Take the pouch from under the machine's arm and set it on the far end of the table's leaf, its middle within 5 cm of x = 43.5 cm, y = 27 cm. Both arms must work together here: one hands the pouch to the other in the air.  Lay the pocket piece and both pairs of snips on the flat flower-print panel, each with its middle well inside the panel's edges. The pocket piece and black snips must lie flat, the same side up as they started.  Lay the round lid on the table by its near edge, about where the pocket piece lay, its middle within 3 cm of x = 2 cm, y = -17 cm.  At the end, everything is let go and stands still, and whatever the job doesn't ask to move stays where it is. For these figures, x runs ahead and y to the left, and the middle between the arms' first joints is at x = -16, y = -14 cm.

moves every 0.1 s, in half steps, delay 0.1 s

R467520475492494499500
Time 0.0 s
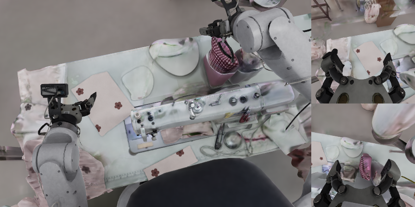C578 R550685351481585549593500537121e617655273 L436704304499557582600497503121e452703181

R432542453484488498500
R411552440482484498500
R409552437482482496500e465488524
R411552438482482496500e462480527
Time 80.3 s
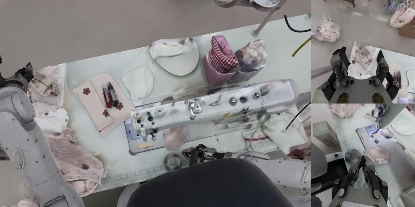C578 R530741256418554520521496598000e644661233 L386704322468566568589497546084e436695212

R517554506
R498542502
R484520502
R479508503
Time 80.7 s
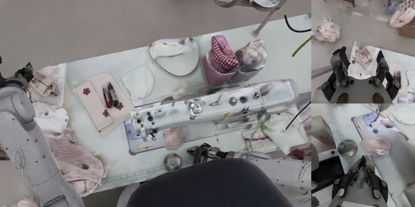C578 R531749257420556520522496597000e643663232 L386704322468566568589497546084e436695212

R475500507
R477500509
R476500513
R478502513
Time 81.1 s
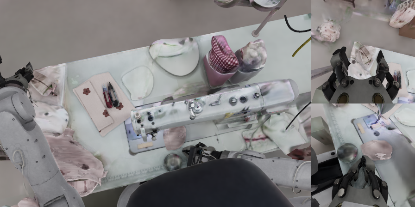C578 R526749258420556520522496598000e641667232 L386704322468566568589497546084e436695212

R484500516502504502500
R488500517
R492500517502504502500e492508511
R492500517502506502500
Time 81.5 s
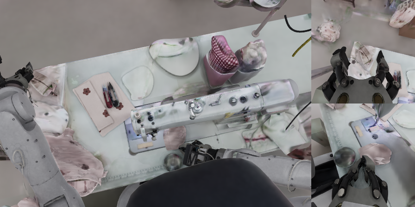C578 R524749260419555522524496597000e639670233 L386704322468566568589497546084e436695212

R492502517
R492502517500504502500
R493500519502506502500
R491500519502506502500
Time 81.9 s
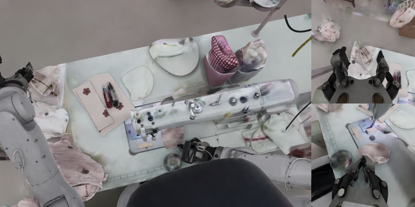C578 R522749263419554525527496596000e638671234 L386704322468566568589497546084e436695212

R494500513
R497500508
R499500504
hold
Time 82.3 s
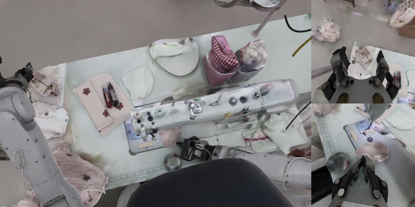C578 R521749264419553526529496596000e638672234 L386704322468566568589497546084e436695212

hold
hold
hold
hold
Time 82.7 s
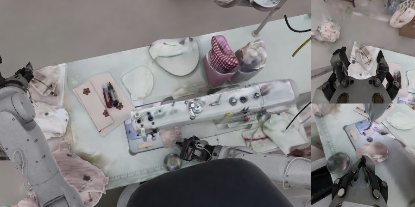C578 R521749265419553526529496596000e638672234 L386704322468566568589497546084e436695212

hold
hold
hold
hold
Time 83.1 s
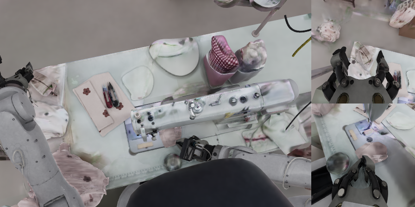C578 R521749265419553527529496596000e638672234 L386704322468566568589497546084e436695212

hold
R507476493
R512452483
R483446463497496506536
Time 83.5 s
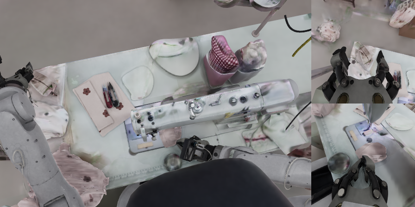C578 R522744264419553527529496596000e638672234 L386704322468566568589497546084e436695212

R451452447494494511536
R419464439490490517527
R400476436485484518508
R397472440486478516500
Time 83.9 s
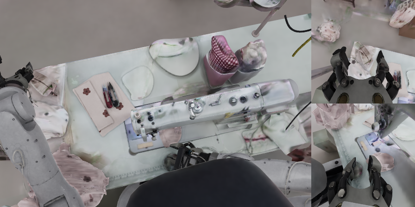C578 R511738254414548520524502597036e637674234 L386704322468566568589497546084e436695212

R402460445488472515500
R397466458497476508500
R389478469504482501500
R381486472506484499500
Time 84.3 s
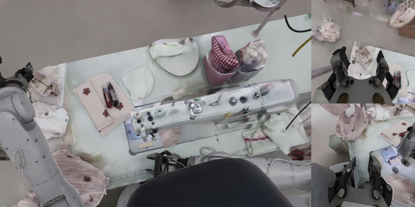C578 R491734244410544502507509599036e624687237 L386704322468566568589497546084e436695212

R378490474510486499500
R378496476512488500500
R378498476512488498500
R380504478511490495500e377526526
